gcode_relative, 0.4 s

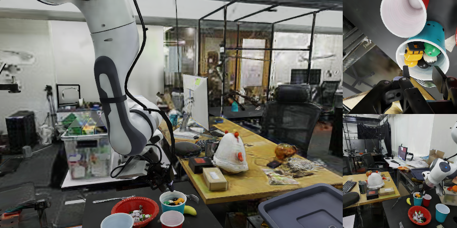R 579 39 163, 49 -17 -85, -33 87 -36, 39. Camera 173 -566 573, 56 80 -20, 82 -58 0

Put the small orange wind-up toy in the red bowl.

G91 G1 X17.8 Y-5.9 Z-24.1 A0.2 B0.2 C0.3 S38.9
